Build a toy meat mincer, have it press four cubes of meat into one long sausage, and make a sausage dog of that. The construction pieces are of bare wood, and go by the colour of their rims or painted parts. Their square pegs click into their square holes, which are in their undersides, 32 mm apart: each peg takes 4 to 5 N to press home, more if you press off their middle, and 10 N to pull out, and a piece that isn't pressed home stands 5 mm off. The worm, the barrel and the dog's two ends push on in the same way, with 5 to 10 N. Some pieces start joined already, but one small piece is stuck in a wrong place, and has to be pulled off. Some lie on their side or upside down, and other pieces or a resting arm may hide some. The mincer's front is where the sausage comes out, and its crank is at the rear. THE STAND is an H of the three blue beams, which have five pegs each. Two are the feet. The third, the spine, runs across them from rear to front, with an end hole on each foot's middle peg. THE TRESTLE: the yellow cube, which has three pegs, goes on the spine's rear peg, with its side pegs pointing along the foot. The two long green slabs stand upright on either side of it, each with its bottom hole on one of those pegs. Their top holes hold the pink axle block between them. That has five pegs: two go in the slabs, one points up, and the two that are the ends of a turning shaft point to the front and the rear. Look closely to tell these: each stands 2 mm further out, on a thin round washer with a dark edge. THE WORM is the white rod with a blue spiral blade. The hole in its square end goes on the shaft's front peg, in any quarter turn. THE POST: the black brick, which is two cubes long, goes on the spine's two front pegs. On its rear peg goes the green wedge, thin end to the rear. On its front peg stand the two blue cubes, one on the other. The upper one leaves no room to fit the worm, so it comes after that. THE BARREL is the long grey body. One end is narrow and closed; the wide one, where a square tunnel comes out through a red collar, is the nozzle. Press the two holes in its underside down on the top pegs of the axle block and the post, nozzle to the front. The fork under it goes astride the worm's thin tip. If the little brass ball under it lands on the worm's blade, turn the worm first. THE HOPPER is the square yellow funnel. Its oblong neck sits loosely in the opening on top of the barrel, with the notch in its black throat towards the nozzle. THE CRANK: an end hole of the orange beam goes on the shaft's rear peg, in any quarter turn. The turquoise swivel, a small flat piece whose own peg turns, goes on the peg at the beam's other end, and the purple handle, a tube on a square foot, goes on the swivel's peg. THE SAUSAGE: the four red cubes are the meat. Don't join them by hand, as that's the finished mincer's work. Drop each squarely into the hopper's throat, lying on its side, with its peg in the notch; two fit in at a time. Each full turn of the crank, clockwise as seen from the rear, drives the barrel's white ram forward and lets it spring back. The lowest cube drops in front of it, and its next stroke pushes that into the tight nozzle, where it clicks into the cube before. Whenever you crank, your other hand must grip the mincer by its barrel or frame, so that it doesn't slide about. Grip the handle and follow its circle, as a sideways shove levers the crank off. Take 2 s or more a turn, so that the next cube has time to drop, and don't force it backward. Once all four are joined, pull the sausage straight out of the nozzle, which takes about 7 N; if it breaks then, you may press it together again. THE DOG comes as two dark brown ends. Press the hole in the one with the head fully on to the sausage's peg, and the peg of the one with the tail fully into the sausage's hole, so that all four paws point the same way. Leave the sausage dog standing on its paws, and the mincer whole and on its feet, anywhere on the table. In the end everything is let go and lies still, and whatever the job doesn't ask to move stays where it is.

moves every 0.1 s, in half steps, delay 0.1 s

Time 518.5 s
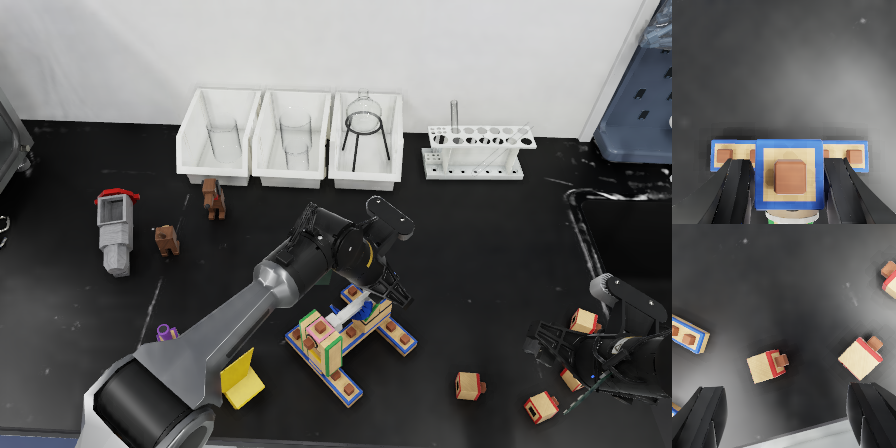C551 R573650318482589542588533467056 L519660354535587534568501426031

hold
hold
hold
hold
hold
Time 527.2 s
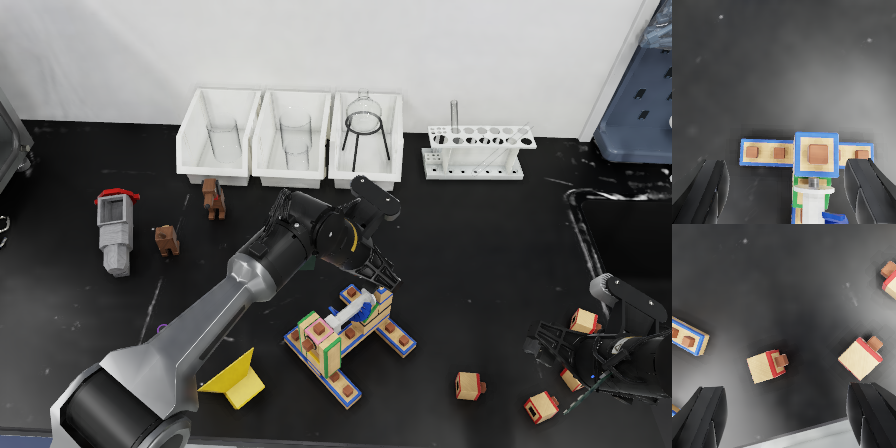C551 R573650318482589542588533467056 L512645358537582544572505431059

L439372601539476474500
L436392591535478478505
L440410579531478481500
L443424569527480483500
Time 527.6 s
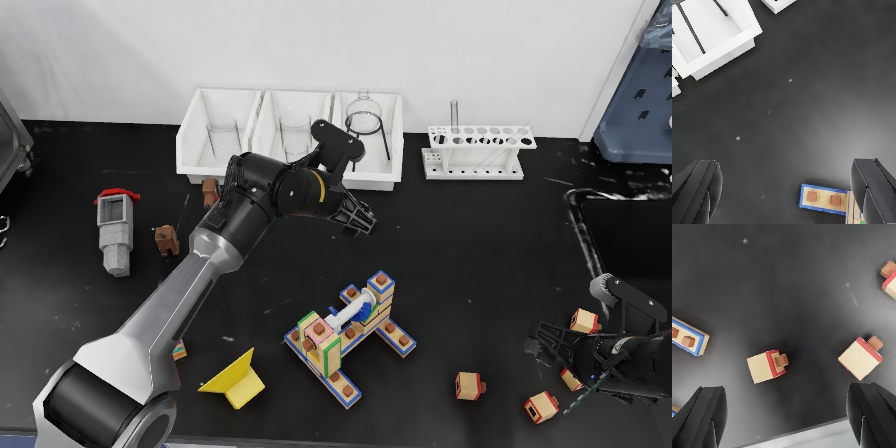C551 R573650318482589542588533467056 L503630372538570560580507441065

L457440554521486487500
L450444552522486489505
L440446553522484489505
L429444557523480487500
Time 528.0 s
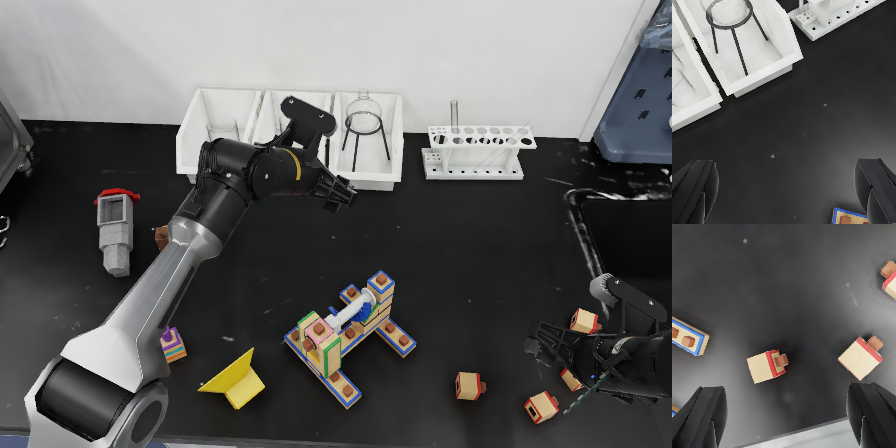C551 R573650318482589542588533467056 L495626380536565567585508448069

L440446549522484489500
L438452543520484489500
L430458541520482491500
L420460544520480491500
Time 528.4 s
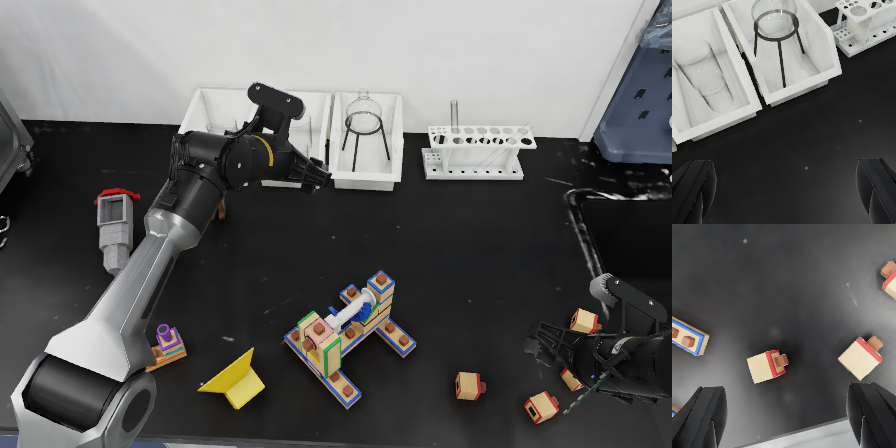C551 R573650318482589542588533467056 L484624386531561573589508456069

L432462537518482491500
L429464531516482491508
L423468530516482493508
L413472530516480493500
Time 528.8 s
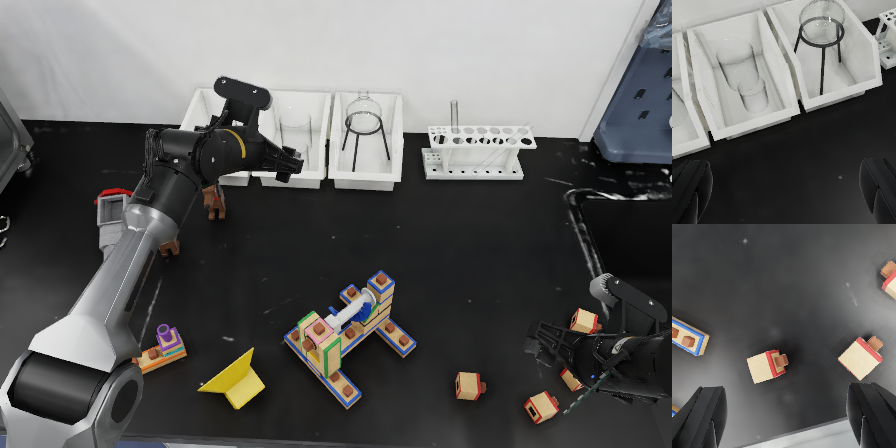C551 R573650318482589542588533467056 L473625391525559577593507464077

L427466525516484493500
L425464522518482493500
L421464518518482495500
L413468518518480495500
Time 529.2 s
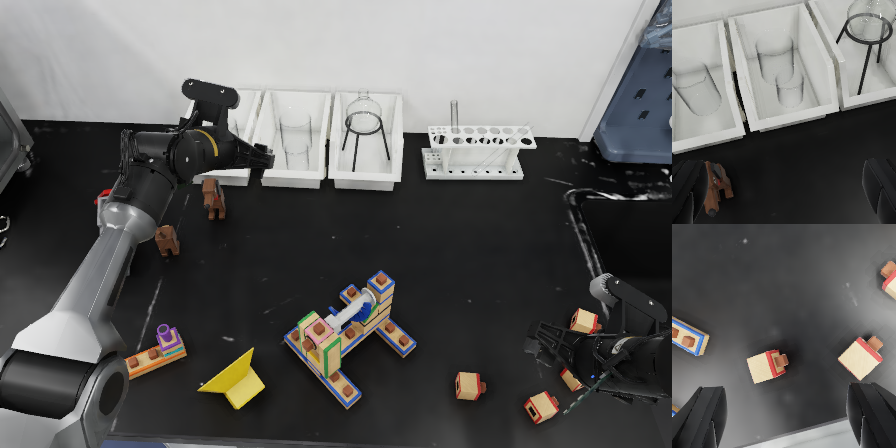C551 R573650318482589542588533467056 L461627395518558579596506473077

L427464515518484495500
L422466512516484495505
L418470510516482495505
L412474508516480495500
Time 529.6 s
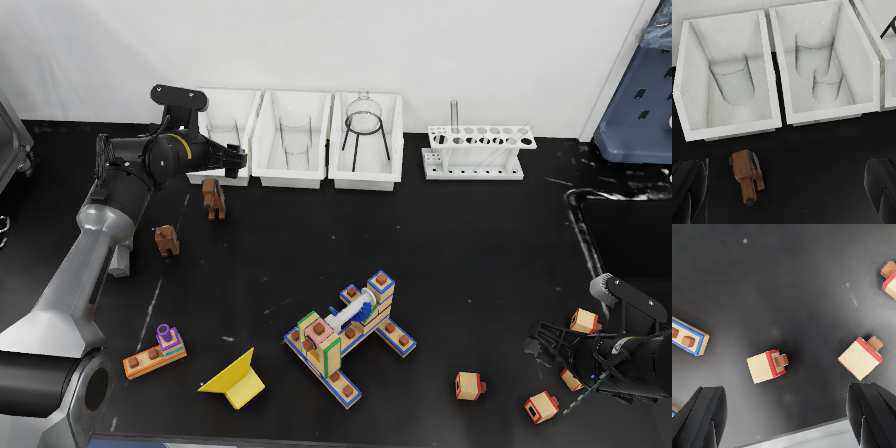C551 R573650318482589542588533467056 L449630396512558581598505482081

L430470507516484497500
L430476503514484497500
L424482502512484497500
L418490500512482497500
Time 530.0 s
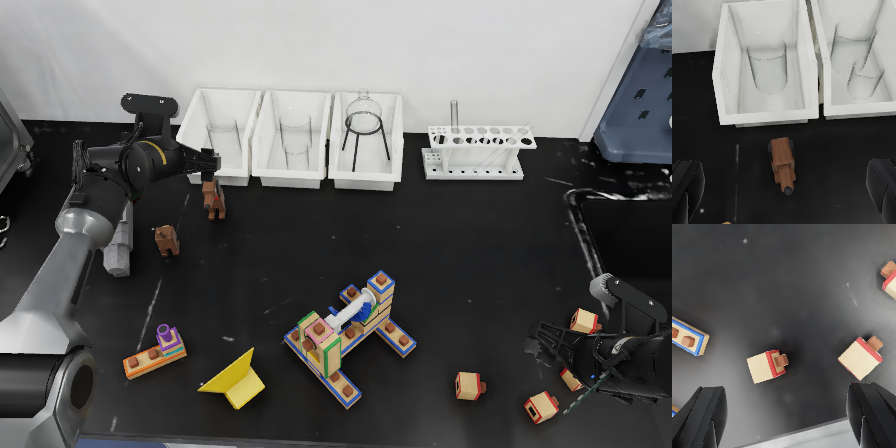C551 R573650318482589542588533467056 L437634396505559581599504490081

L430484501514484497500
L434488497512484497500
L432494493510484498500
L428502491508484498500
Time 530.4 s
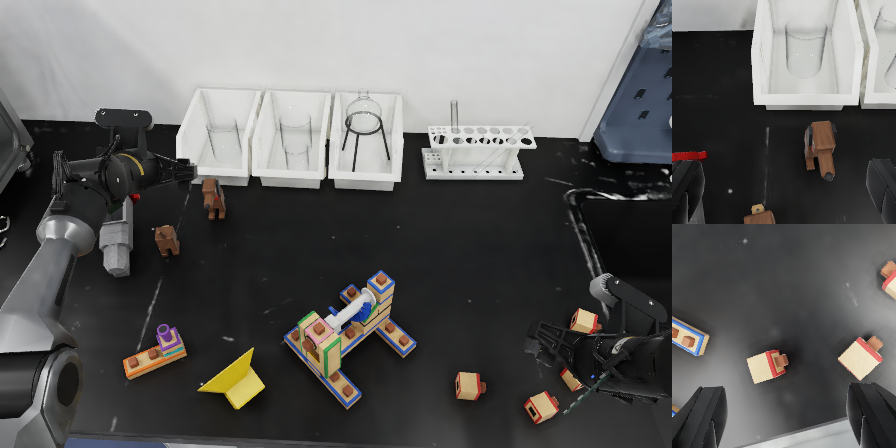C551 R573650318482589542588533467056 L426640395499561579600503498081

L442496495510486500500
L442500493508486500500
L441508491506486498500
L437518487504486498500
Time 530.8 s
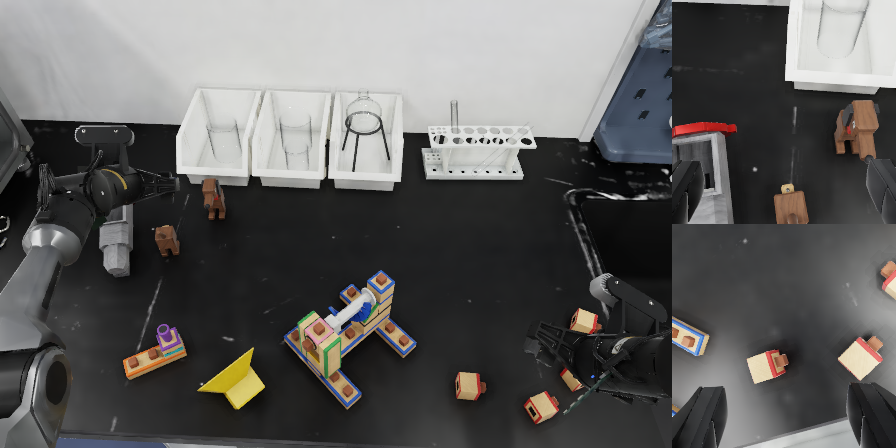C551 R573650318482589542588533467056 L418647392495564576600502505081

L448508492506488500500
L449514490504488500500
L449524490504488498500
L447536486500486498500
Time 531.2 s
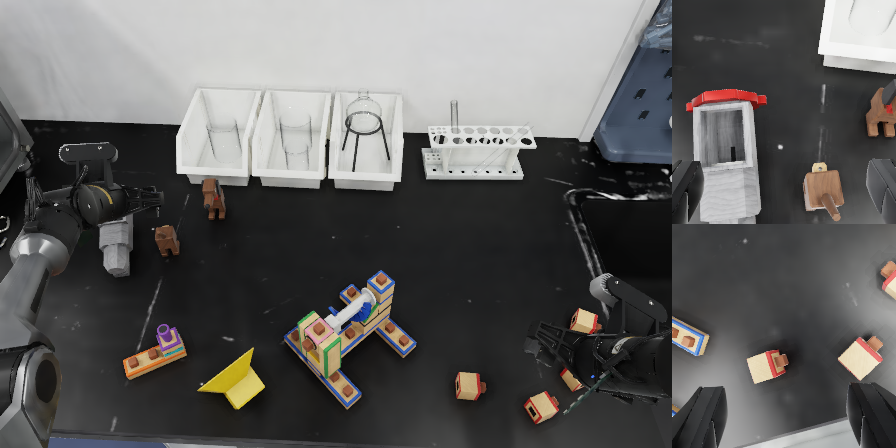C551 R573650318482589542588533467056 L410655389491568573599502511081

L456528492502488500500
L460526496502490498500
L464524500502492500500
L468522502502494500500
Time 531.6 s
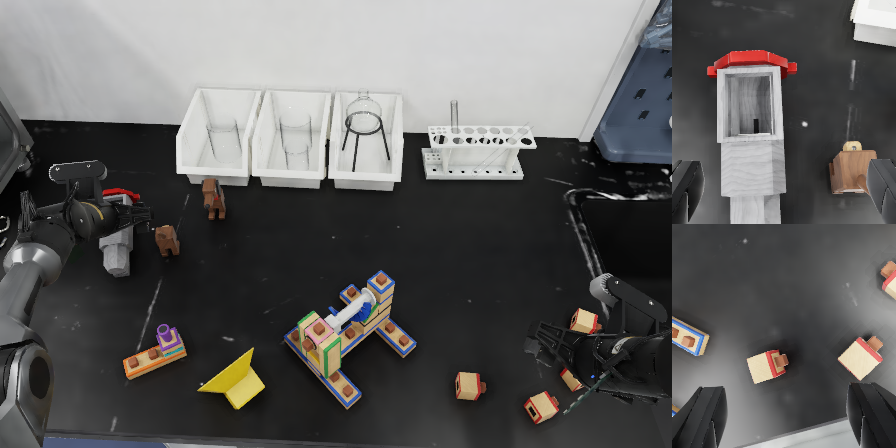C551 R573650318482589542588533467056 L404662386488571569599501517081

L472518503504494500500
L476512503504494502500
L480506505506496502500
L480502505506496502500
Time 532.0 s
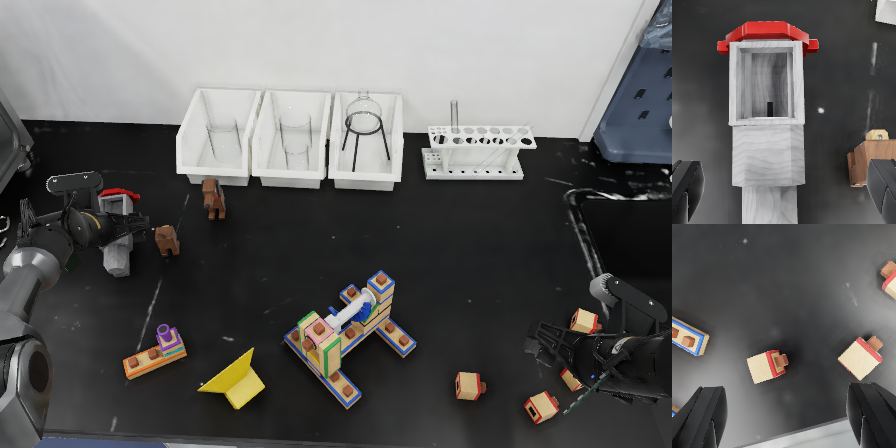C551 R573650318482589542588533467056 L402667385487573567598500519081

L480500505506496502500
L482496505506496502500
L484498509506496502500
L485498513508498502500
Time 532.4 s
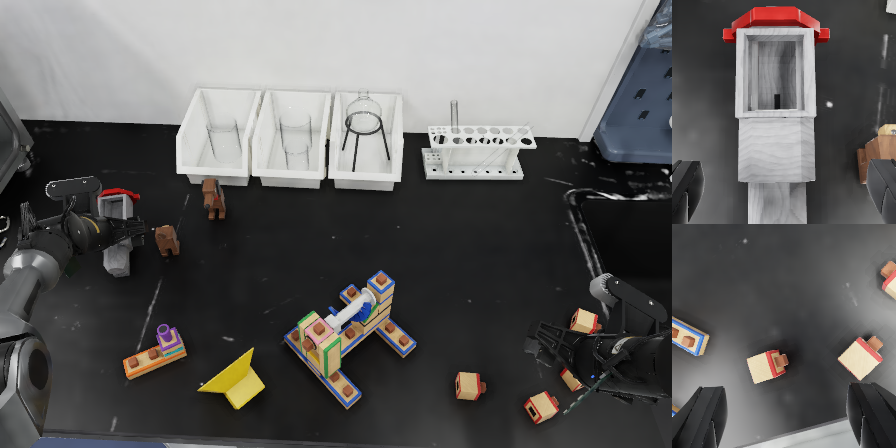C551 R573650318482589542588533467056 L400670384487574566598500520081

L485494513508498502500
L486488511508498502500
L488482511508498502500
L490480510510498502500
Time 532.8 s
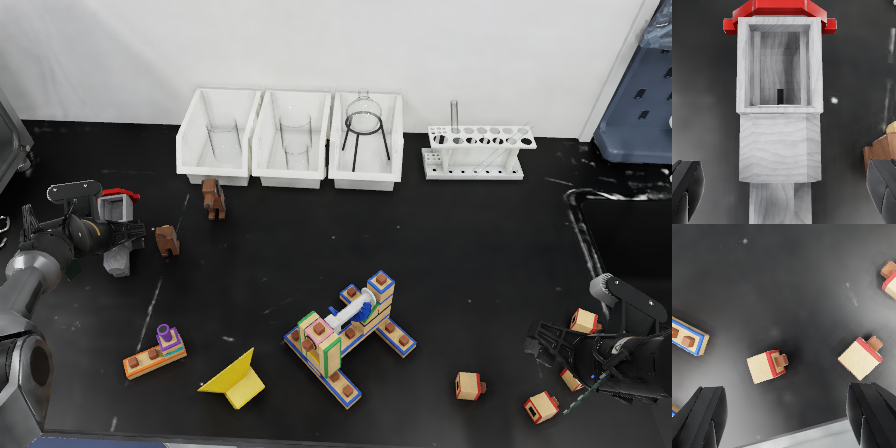C551 R573650318482589542588533467056 L400672385487575565598500520081

L490478510510498504500
L490478510510498504500
L490480510508498502500
L490480510508498502500
L490480510508498502500
L490480508508498502500
L490478508508498502500
L490478510508498502500
L490478508508498502500
L490480510508498502500
L490482510508498502500
L487488515508498502500
L485492521508498502500
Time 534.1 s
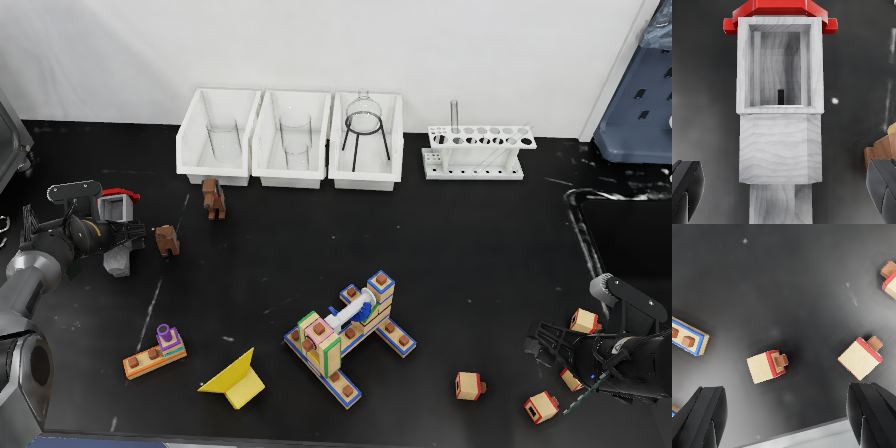C551 R573650318483589542588533467056 L400673385487575565598500520081

L483496527508498504500
L484498533508498504500
L484496535510498504500
L486494535510498504500
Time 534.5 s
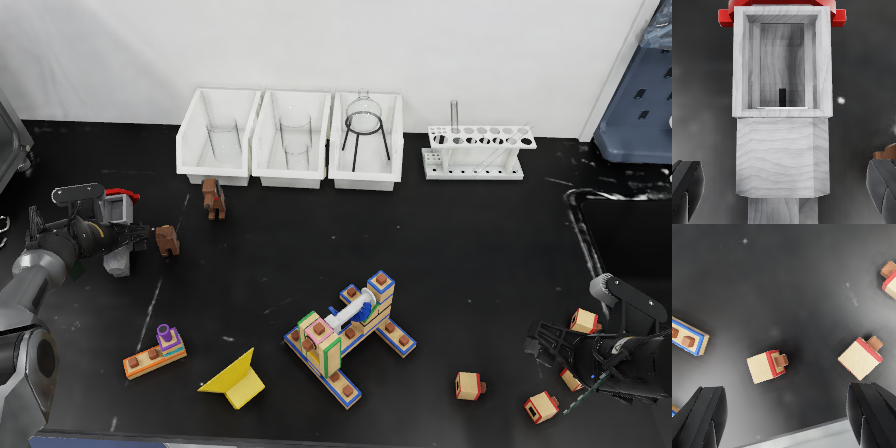C551 R573650318483589542588533467056 L399677387487576564598500520081

L485488531510498504500
L487480527512498503500
L489478525512498503500
L489478525512498503500
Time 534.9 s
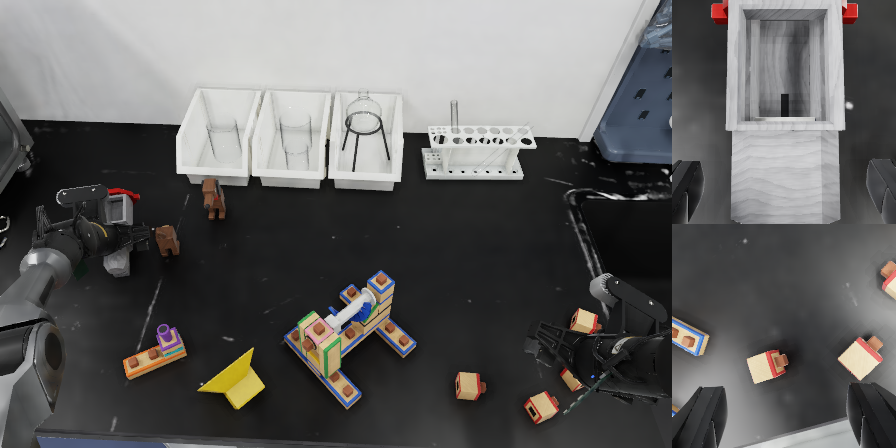C551 R573650318483589542588533467056 L398680389487576563598500520081

L489480527512498503500
L489476525512500503500
L491474524512500503500
L491472522512500503500
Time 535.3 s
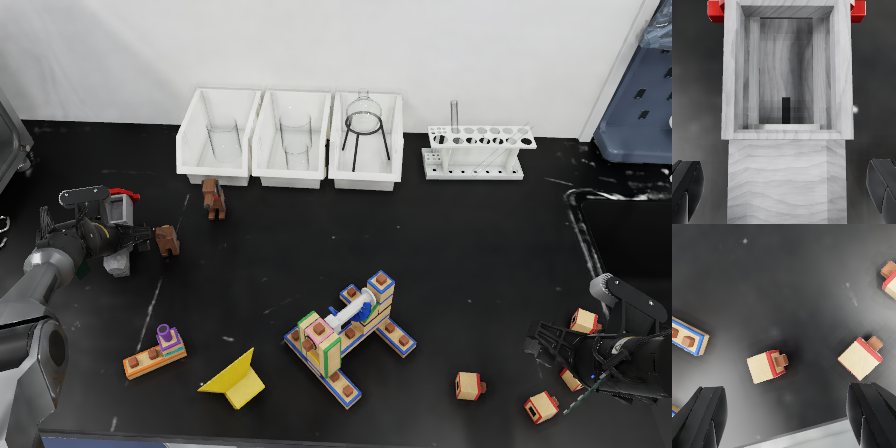C551 R573650318483589542588533467056 L398682391486576563598500521081

L491470520512498503500
L491468518512500503500
L493466516512500503500
L493464516512500503500
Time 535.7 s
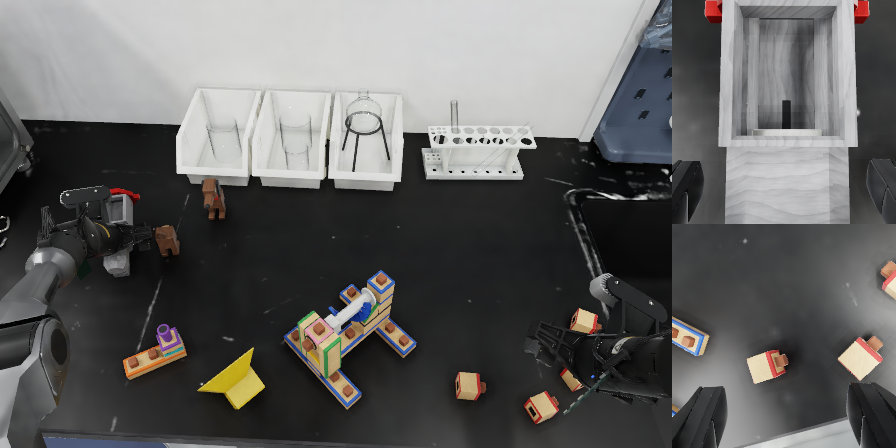C551 R573650318483589542588533467056 L397682392486576564598500521081

L493464516512498503500
L493464516512500503500
L493466516512500503500
L493466514512500503500
L493466514512498503500
L493466514512498503500
L493466514512500503500
L493466514512500503500
L493466514512500503500
L491456520514500503500
L491448524518500503500
L491450522516498503500
L491456518514498503500
L491458516514498503500
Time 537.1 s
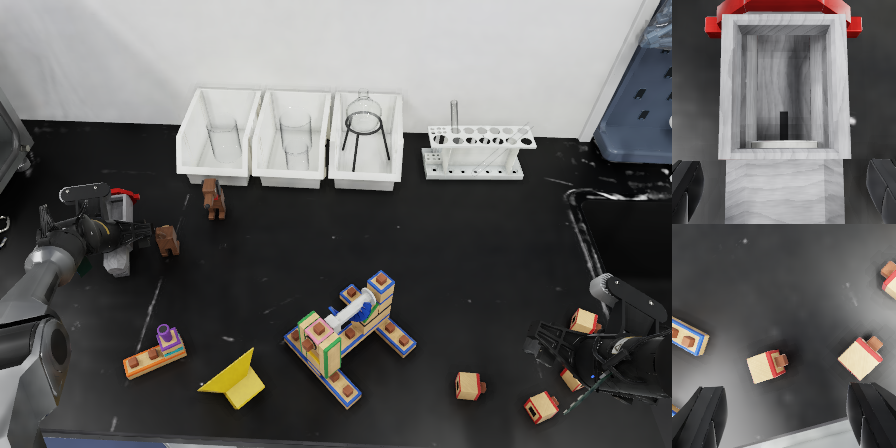C551 R573650318483589542588533467056 L397681393487575565598500520081

L491460514514498503500
L491460516512498503500
L491462514512500503500
L493462514512498503500
L493464512512500503500
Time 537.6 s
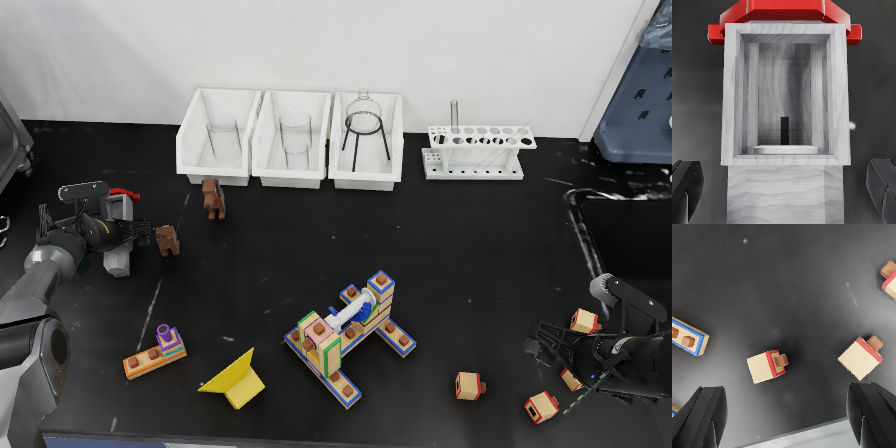C551 R573650318483589542588533467056 L397681393487574565598500520081

L493464512512500503500
L493464512512500505500
L491464512512498503500
L491464512512498503500
